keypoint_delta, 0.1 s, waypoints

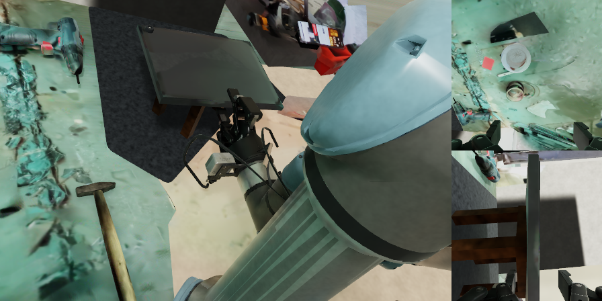R 204 554 609, -32 0 95, 6 -100 2, 55. L -436 286 270, -10 87 48, -97 3 -26, 88. Camera 708, 26 73 63, 94 -34 0

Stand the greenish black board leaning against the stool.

R493501518500496501500505501
